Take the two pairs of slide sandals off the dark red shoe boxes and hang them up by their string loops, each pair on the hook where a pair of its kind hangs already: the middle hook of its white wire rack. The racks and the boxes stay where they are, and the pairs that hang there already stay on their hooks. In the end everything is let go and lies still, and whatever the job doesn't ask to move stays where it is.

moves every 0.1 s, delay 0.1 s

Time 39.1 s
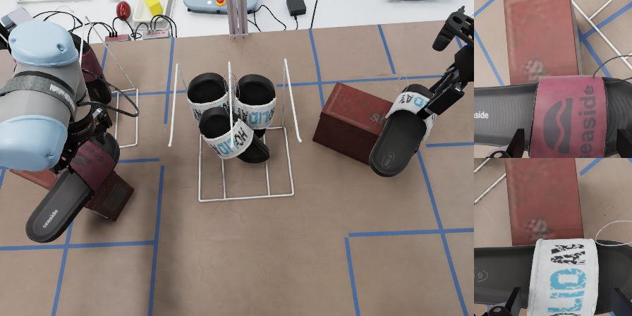C564 R591649349475597496559519579089 L404649322471595492549522584089

R496511500500500500481 L496511499500500500481
R497508500500500500481 L497508499500500500481
R498505500500500500460 L498506500500500500460
R498503500500500500460 L499504500500499500460
R499502500500500500461 L500502500500499500460
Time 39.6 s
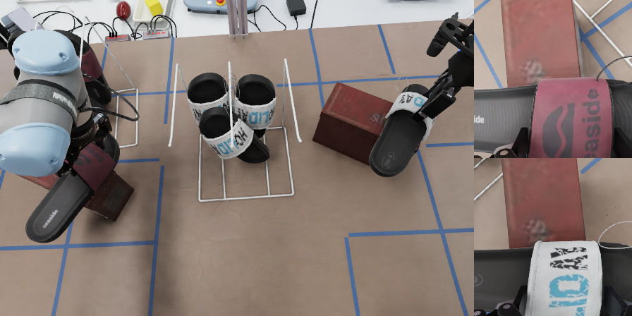C564 R590652349475597496559519579074 L403652322471595492549522584077

R499501500500500500470 L500502500499499500469
R499501499500500500475 L500501500499500500469
R499501499500500500475 L500501500499500500470
R492491492502499500475 L505487501503495499490
R484480484505499500490 L509474502507489498490
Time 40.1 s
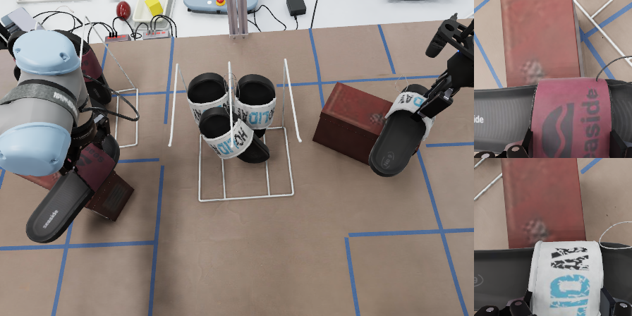C564 R590652349475597496559518579064 L403652322471595492548522585069

R481478480506499500490 L511471503508487497490
R480479480507499500490 L511472503509487497490
R482484481507499500490 L511477503508488497490
R483487482507500500490 L510482503508489497490
R483489483507500500490 L509484503507490497490
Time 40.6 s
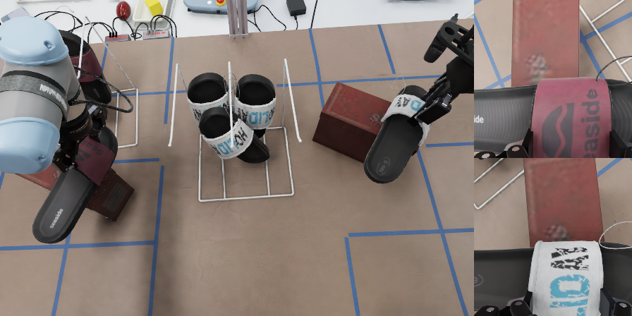C564 R585648343475597501558515580064 L405645323474597495538515591069

R485491485507500499490 L508487502507491498490
R485492485507500499490 L508488503507491498490
R485492485507499499490 L508489503507491498490
R485493485507499499490 L508489503507491497490
R484493484507499500490 L508490503507491497490
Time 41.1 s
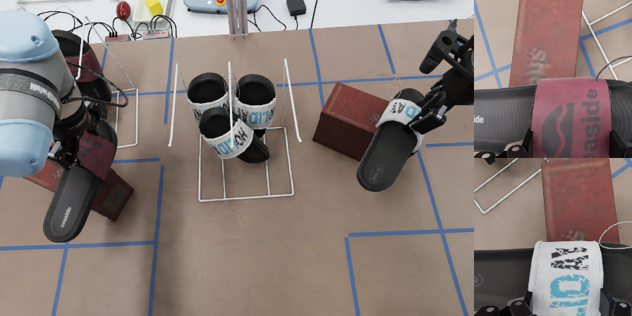C564 R581646339475597506558509581064 L407642323477597500530508595069

R484493484507499500490 L508489503507491497490
R485494485507500500490 L507490503507492497490
R485494485507500499490 L507491503507492497490
R485494485507500499490 L507491503507492497490
R484495485508499499490 L507491503507492497490
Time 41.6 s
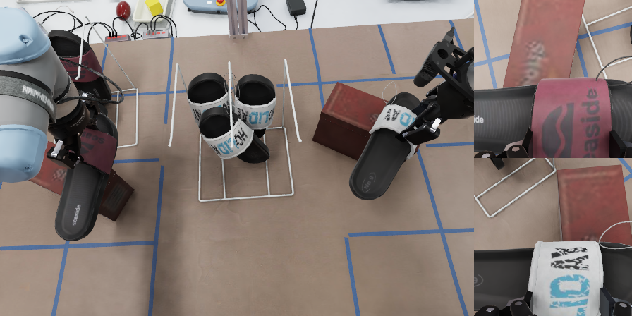C564 R575644333476596513557503582064 L410639324480598505521499598069

R484495484508499499490 L507491503507492497490
R483495484508499499490 L507491503508491497490
R485495485508499500490 L506492503507492497490
R485495485508499500490 L506493503507492497490
R485496485508500500490 L506493504507493496490
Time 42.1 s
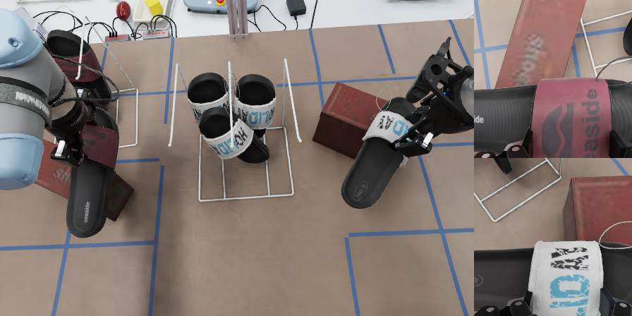C564 R571643328476595521557496582064 L412636325482598511512491599069

R484496485508500499490 L506494504508493496490
R484496484508500499490 L506494504508493496490
R483496484508499499490 L506494504509492496490
R485496485508499499490 L505494504508493496490
R484496485508499499490 L505494504508493496490
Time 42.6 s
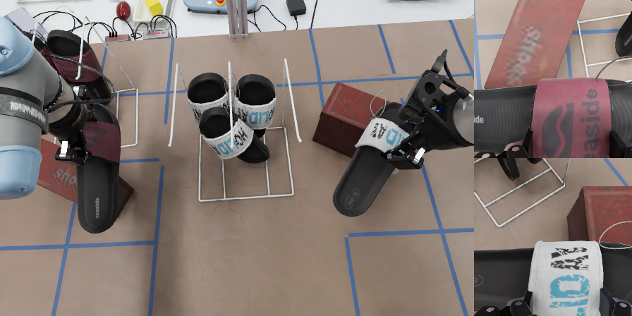C564 R566643323476593528556490582064 L413635326485597517504483598069

R484497485508499499490 L504495504508493496490
R484497485508499499490 L504495504509493496490
R484497484508499499490 L504495505509493496490
R483496484508500499490 L504495505509493496490
R485496485508500499490 L504496504508494496490
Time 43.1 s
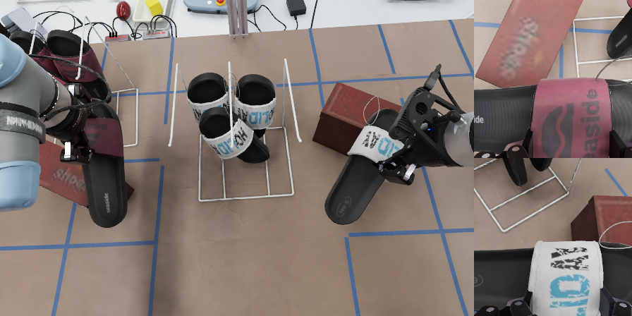C564 R561642319477591535555483582064 L415633328487596525496474597069

R484497485508500499490 L504496504509494496490
R484497485508499499490 L504497504509494496490
R484497485508499499490 L504497505509494496490
R483497484509499499490 L504497505509494496490
R483497484509499499490 L503496505509494496490
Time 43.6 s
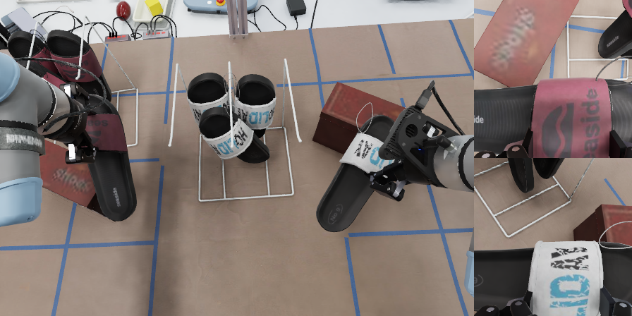C564 R556642314478588542555476580064 L416632329489594533489466593069

R485497486508500499490 L503497505509495496490
R484497486508500499490 L503497505509495496490
R484497486508500499490 L503497505509495496490
R484497485508499499490 L502497505510495496490
R483497484509499499490 L502497505510495496490
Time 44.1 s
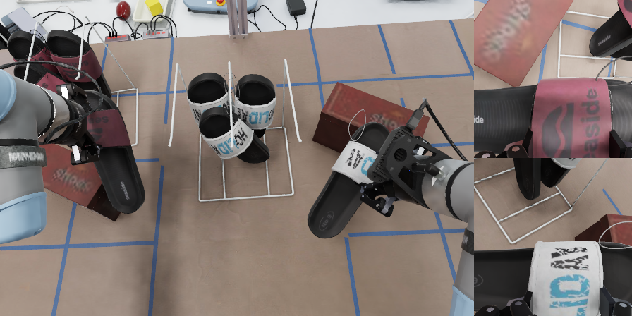C564 R551642309478584549554469578064 L417632331491591541482458589069

R483497484509499499490 L502498505510495496490
R485497485508499499490 L502498505509495496490
R484497486508500499490 L502498505509496496490
R484497486508500499490 L501498505509496496490
R483497486508500499490 L500499505510496496490
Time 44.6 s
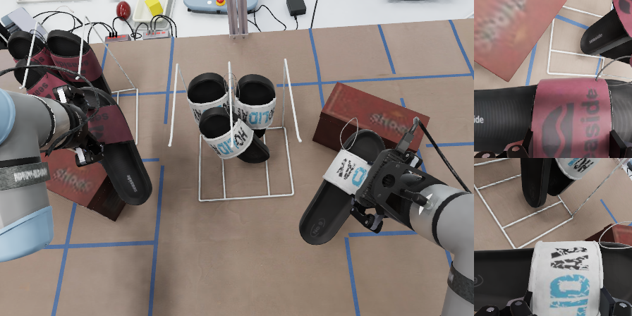C564 R546641304478580556553462576064 L417631332492587549476450583069

R482497485508499499490 L500499505510496496490
R482497485509499498490 L500499505511495496490
R484497486508499498490 L500499505510496496490
R483497487508499498490 L499500505510496497490
R483497488508499499490 L497500505510496498490
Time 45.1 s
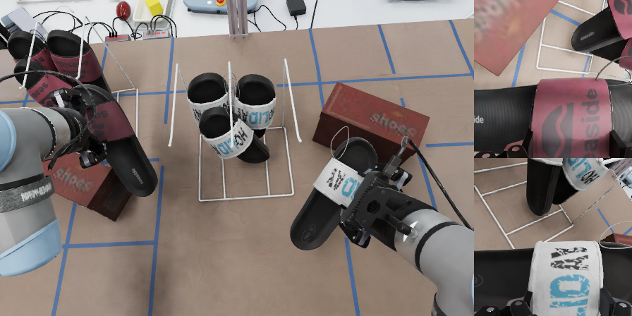C564 R541641300479576562552455573064 L417631334493581558471443577069

R481497488508500499490 L496501505511497498490
R481497488509500499490 L495501505511497499490
R480498487509500499490 L495502505511497499490
R482498488508499499490 L496502505510497499490
R481499490508499498490 L494503505510497500490
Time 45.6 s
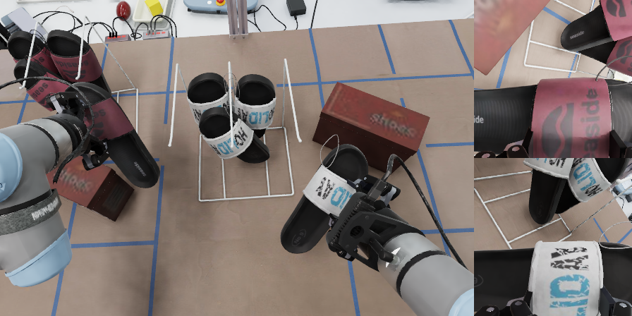C564 R535641296479571568551449569064 L416631335492574566467435569069

R480499491507499498490 L492504505511498501490
R479499492507499498490 L490505505511498502490
R478499493508499498490 L488505505511498503490
R477499493508499498490 L487505505511499504490
R479499494507499499490 L488505504510499504490
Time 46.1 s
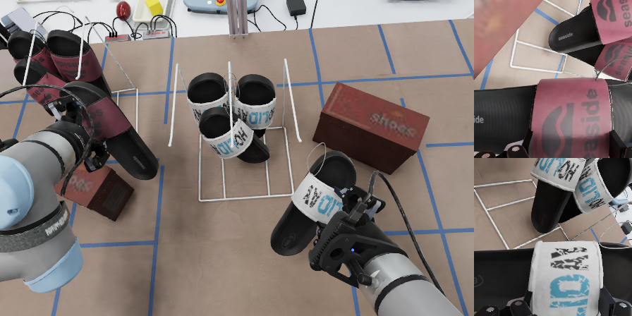C564 R529641293480566573549442565064 L414633337490566574466428560069

R479500496507499499490 L487505504509499505490
R478501498507498499490 L486506503509499506490
R477501499507498499490 L484506504509499507490
R477502500508498499490 L483507504509499508490
R476502500508498499490 L483507504509499508490
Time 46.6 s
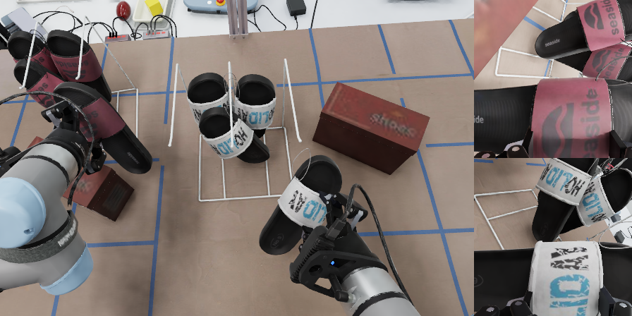C564 R522641292480560577547437562064 L410634338486558580470420552069

R478502501507498499490 L484506503508499508490
R478502502507498500490 L484506504507499508490
R478501504507498500490 L484506504506499509490
R477501506507498500490 L483506505506499509490
R477501507507498500490 L482507505506499510490
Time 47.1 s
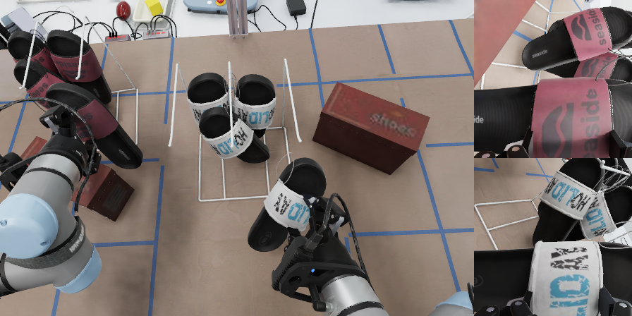C564 R516642292478555580545433559064 L405636339481550584476414546069

R476501507508498500490 L482507505506499510490
R478501507507498500490 L483506505506499509490
R478501507507498500490 L484506506505499510490
R478501508507498500490 L484506506505499510490
R478501509507498500490 L484506507505499510490
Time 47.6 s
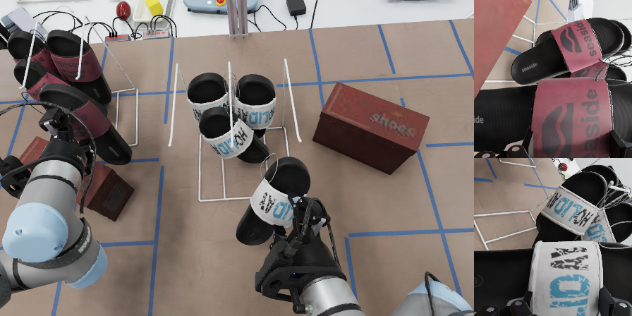C564 R509643293477550584544429555064 L400638340475543587484410540069

R479501509507498501490 L484506507504499510490
R480501509506499501490 L484506507504499510490
R482501509506499501490 L485506507504499509490
R484501508505499500490 L487505506503499508490
R485501508505499500490 L489504506503499507490
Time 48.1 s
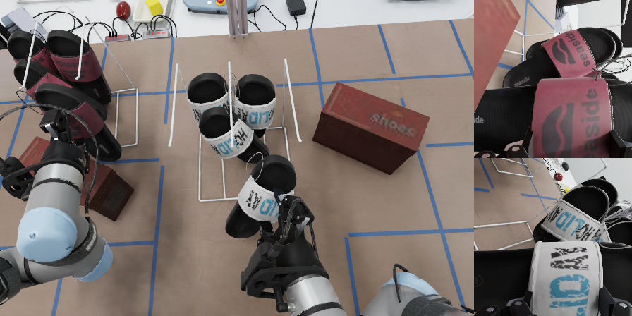C564 R503644296475543586544425550064 L395640342470536589495407536069

R487501507504499500490 L490503505502499507490
R488500507504499500490 L491503505502499506490
R489500506504499500490 L491503505502499506490
R489500506504499500490 L492502505502499505490
R490500506503499500490 L492502504502499505490
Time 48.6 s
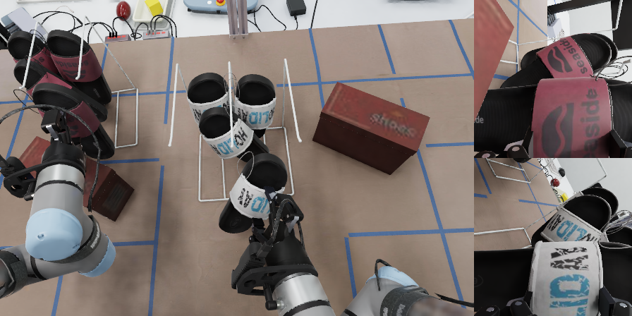C564 R499645297474540588543423548064 L392641344467532589501406534069

R491500505503499500490 L493502504501499504490
R492499505 L494502503501499504490
R493499504 L494502503501499504490
R494499504502500501490 L495501503501500503490
R494499504 L495501503501500503490
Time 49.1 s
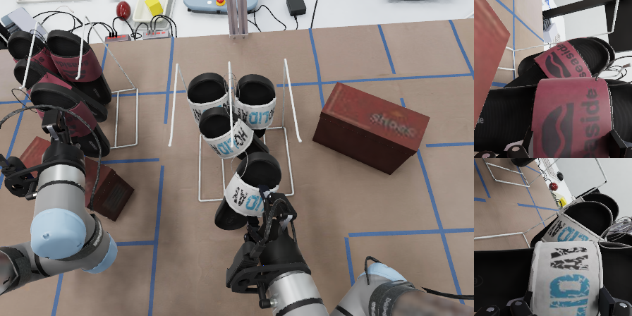C564 R497645298473538588542422546064 L391642344465529589504406533069

R495499504502500501490 L496501503
R495499504 L497501503501500502490
R495499503502500500490 L497501503
R496499503 L497501502501499502490
R496499503 L497501502
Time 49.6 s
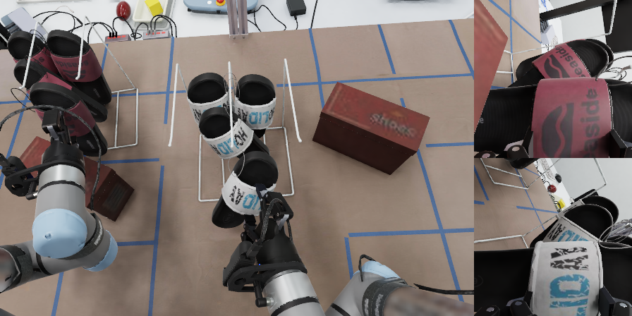C564 R495646299473536589543422545064 L389642345464528589507405532069

R496499503502499500490 L496500502500499503490
R496499503 L497500502
R496499503 L497500502
R495499503 L498501502501500502490
R496499504502500500490 L498501502
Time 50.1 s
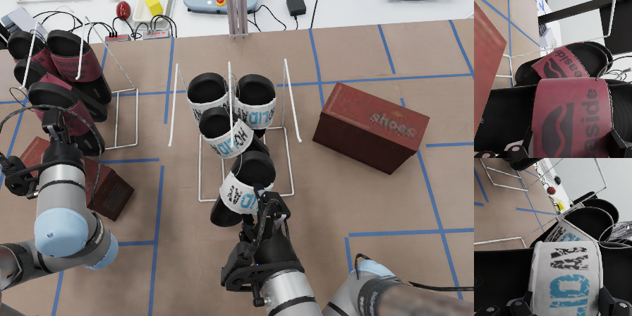C564 R494646300472535589542421544064 L388643346463527589509406532069

R496499503 L497501502501500502490
R497498503 L498500502
R498498502 L498500502
R499498502
R499498501
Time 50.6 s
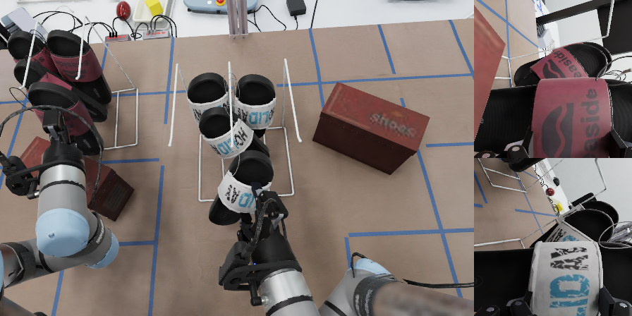C564 R493646300472534590542421544064 L388643346463525589510405531069

R499499501
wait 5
R501501506 L500501502499500501490
R502502512500499501490 L499502505498500502490
R502503517 L499503508497499503490
R502503520 L498503511495499503490
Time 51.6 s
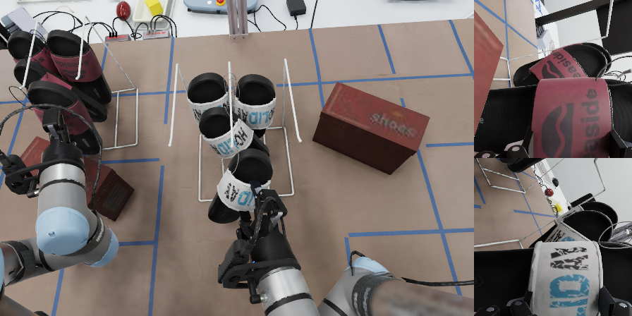C564 R493646301472534590542420543064 L387643347462525589511406531069

R501503521 L497503513494499503490
R501502521 L497502514493499503490
R500502520 L497501514493499503490
R500501518 L497501513493499503490
R500501517 L498500512494499503490
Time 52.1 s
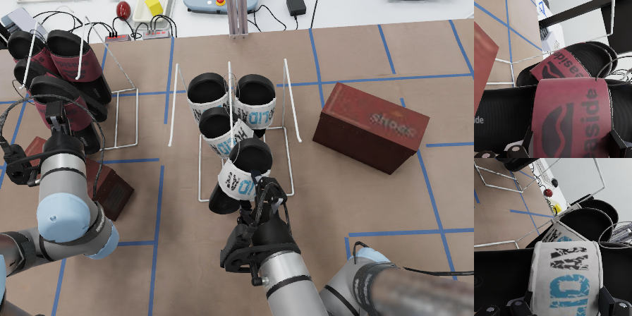C564 R493646307471533590543421543064 L386644350460530587513408537069

R500501515 L498500511494499502490
R500502514 L499500511494499502490
R500502513 L499500510495498502490
R500502512 L499500509495498502490
R500502511 L499500508496498501490
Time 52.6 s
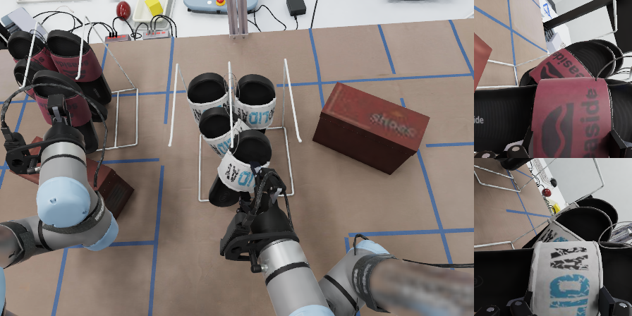C564 R493646312471533590543421543064 L385644354458534584515411543069

R501502510 L499499507496499501490
R501502509 L500499507497499501490
R501501508 L500499506497499501490
R500501507 L500499506
R499502506 L500501504
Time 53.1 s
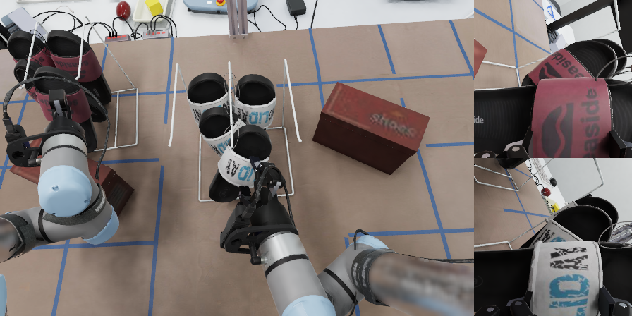C564 R493647315471533590543421543064 L385644356457537582515413547069

R499503504 L500501503498500500490
R498503503 L500502502
R498504503 L500503502
R498503502 L500503502
R498503502 L499503502499500501490
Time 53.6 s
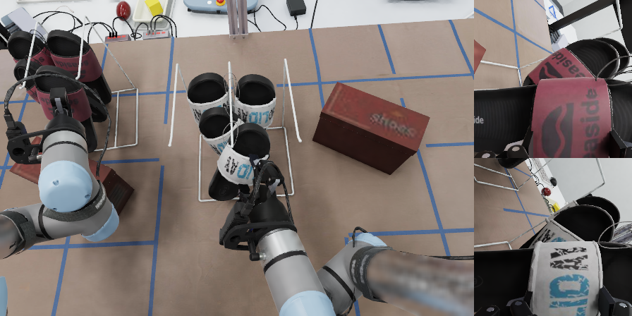C564 R492647316471533590543421543064 L385645357456538581515414549069

R498503501 L499503502
R499503501 L499504501
R499503501 L499504500
R500503501 L500504500499499500490
R500504501 L500504500
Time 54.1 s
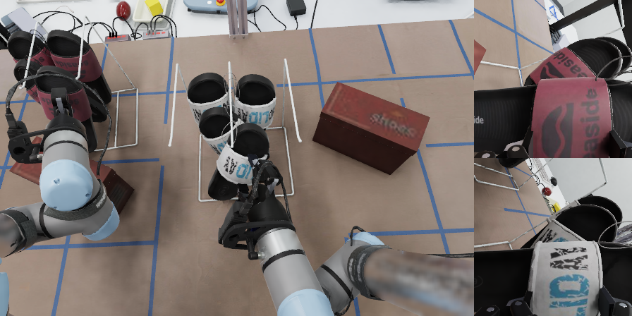C564 R492648316471533590543421543064 L384646357456539581516414549069

R500504501 L501504500
R500504501 L501504500
R500503500 L501503500
R500502500
hold
